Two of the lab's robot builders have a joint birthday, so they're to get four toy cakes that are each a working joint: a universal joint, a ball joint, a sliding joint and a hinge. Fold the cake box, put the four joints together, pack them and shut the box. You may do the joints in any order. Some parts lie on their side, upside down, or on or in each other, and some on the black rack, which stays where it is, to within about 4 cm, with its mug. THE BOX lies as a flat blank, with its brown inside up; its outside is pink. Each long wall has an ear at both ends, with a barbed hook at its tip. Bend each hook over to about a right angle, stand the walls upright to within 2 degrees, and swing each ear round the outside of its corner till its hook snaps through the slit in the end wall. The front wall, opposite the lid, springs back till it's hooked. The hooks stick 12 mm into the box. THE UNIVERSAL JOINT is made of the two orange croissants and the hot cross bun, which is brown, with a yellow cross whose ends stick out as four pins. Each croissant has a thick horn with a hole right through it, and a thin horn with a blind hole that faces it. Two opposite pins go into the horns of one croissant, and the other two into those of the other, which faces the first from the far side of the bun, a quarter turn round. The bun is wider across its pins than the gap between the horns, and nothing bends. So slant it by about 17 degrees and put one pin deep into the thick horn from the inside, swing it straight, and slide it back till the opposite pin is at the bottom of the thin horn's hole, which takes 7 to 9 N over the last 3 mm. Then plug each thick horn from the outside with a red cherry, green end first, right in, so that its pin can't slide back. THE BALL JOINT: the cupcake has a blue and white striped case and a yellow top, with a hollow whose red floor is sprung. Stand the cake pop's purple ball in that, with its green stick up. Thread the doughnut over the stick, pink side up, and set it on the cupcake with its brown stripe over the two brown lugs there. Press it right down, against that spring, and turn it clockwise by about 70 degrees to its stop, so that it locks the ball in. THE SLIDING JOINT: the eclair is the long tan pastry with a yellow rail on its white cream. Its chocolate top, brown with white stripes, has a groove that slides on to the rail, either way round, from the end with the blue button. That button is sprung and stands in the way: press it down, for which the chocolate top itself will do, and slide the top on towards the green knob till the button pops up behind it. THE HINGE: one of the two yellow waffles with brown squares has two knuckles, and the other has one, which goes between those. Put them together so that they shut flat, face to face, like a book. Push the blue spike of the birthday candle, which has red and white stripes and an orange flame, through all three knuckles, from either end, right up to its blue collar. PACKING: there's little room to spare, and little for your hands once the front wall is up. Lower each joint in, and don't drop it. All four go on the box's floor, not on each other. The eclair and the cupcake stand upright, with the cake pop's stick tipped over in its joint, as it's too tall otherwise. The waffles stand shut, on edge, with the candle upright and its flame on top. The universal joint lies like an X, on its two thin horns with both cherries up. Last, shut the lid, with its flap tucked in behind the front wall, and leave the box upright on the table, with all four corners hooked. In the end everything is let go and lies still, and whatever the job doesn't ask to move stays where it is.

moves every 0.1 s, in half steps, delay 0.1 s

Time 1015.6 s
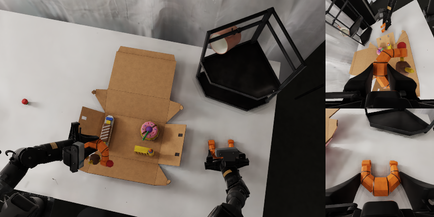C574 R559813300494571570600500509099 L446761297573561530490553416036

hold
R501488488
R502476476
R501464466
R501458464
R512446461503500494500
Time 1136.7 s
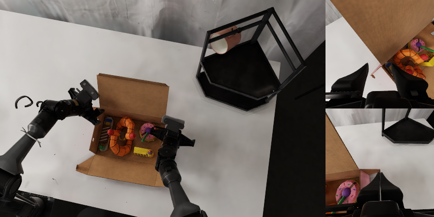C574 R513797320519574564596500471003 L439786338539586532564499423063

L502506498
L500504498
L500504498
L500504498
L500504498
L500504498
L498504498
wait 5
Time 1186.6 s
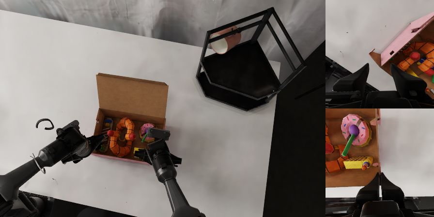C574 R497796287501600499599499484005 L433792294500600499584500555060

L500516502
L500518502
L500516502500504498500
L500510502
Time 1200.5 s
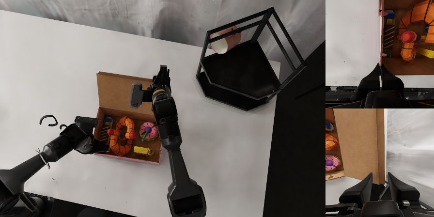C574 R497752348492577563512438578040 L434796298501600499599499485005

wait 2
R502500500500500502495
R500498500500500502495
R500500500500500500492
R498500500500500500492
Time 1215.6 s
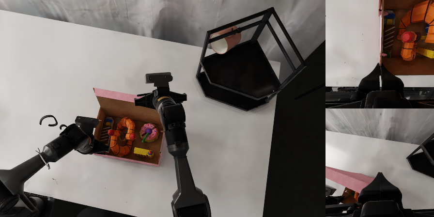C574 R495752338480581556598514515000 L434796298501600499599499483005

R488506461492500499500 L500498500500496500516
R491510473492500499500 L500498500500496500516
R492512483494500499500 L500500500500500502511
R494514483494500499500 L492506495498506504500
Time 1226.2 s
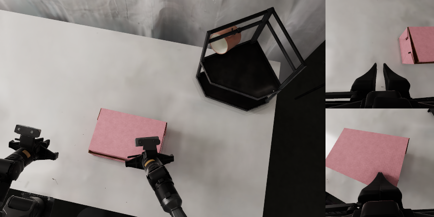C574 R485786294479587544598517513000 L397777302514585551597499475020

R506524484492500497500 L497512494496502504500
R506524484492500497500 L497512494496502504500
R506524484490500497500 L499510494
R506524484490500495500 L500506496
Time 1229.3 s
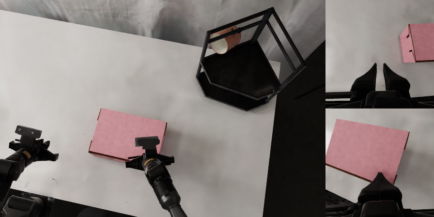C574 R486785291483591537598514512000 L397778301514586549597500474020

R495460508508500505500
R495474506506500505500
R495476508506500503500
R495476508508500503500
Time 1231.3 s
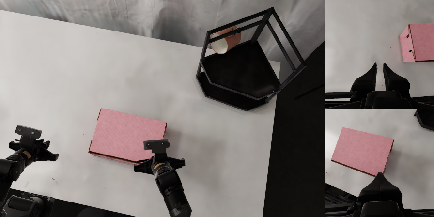C574 R498775286485590541599510514000 L397778301514586549597500474020

R561494468513498493500
R558498465513498493500
R553498467515498493500
R536494481512498497500
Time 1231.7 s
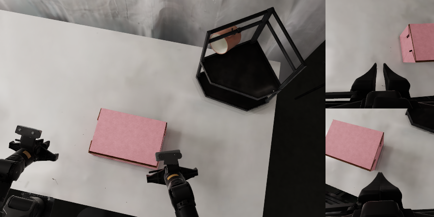C574 R508777278489590543599505515000 L397778301514586549597500474020

R527492487512498497540
R523492488512498497540
R521494488512498497540
R519494492512500499540
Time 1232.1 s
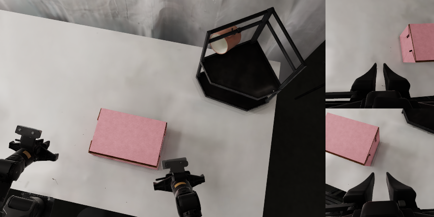C574 R513778274491589544599502516045 L397778301514586549597500474020

R517492496512500499540
R512490499512500499538
R512490499512500499522
R512490499510500499508
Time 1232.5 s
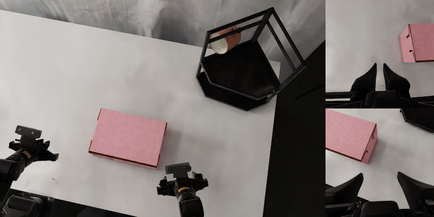C574 R515780272492589545599501516098 L397778301514586549597500474020

R512490499510500499500
R508488503510500501500
R503488506510500501500
R501486508510500501500
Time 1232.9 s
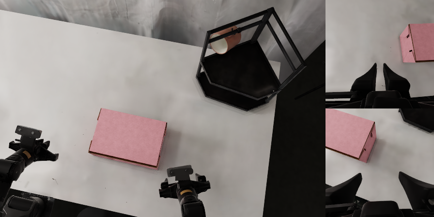C574 R517780270492589546599500517099 L397778301514586549597500474020

R501486510510500501500
R501486510510500501500
R501486510510500501500
R501484510510500501500
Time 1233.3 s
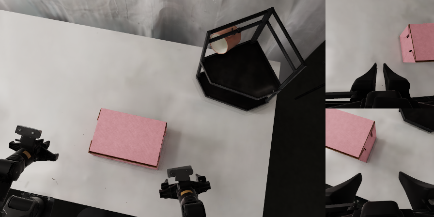C574 R517780270493589546599500517099 L397778301514586549597500474020

R499484512510500501500
R499484512510502501500
R499484512510502503500
R499484512510502503500
R499484512510500501500
R501484512510500501500
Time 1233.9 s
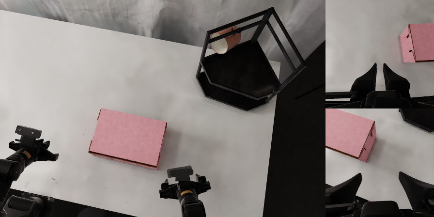C574 R517780270493589546599500517099 L397778301514586549597500474020

R499484512510500501500
R499484512510500503500 L500500500498500500540
R499484512510500501500 L500500500500500500540
R499484512510500501500 L500498500500500500540
R499484512510502501500 L500498502500500500540
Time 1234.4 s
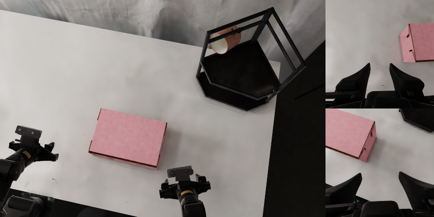C574 R517780270492589546599500517099 L397778301514586549597500474066

R501484512510502501500 L500498502500500500534
R501484512510502503500 L500498502500500500517
R501484512510500501500
R499484512510500501500
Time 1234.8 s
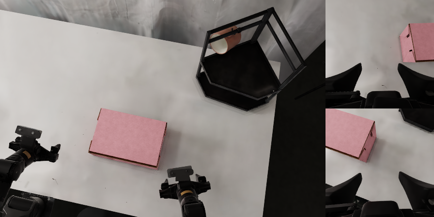C574 R517780270492589546599500517099 L397778301514586549597500474100

R499484512510500501500
R499484512510500501500
R499484512510500501500
R499484512510500501500
R499484512510500501500
R499484512510502501500
R499484512510502501500
R499486510508500501500
R501488508506500501500
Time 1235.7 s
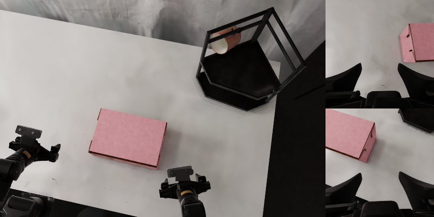C574 R517780270492588547599500516099 L397778301513586549597500474100

R501488508506500501500
R499488508506500501500
R501488508506500501500
R501488508506500501500
R499488508506500501500
R499488508506500501500
R499488508506500501500
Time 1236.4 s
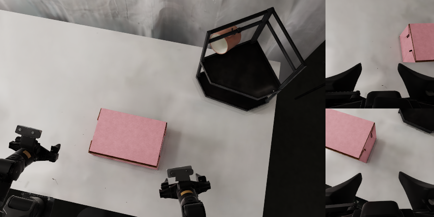C574 R517780270492588547599499517099 L397778301514586549597500474100

R499488508506500503500
R499488508506500503500
R499488508506500501500
R499488508506502501500
R499488508506502501500
R501488508506502501500
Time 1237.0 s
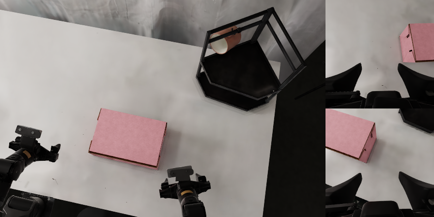C574 R517780270492588547599500516099 L397778301514586549597500474100

R501488508506500501500
R501488508506500501500
R499488508506500501500
R501488508506500501500
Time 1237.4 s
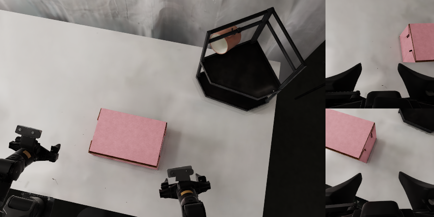C574 R517780270492588547599500517099 L397778301514586549597500474100

R501488508506500501500
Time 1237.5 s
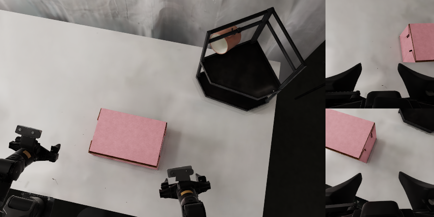C574 R517780270492588547599500517099 L397778301514586549597500474100

done
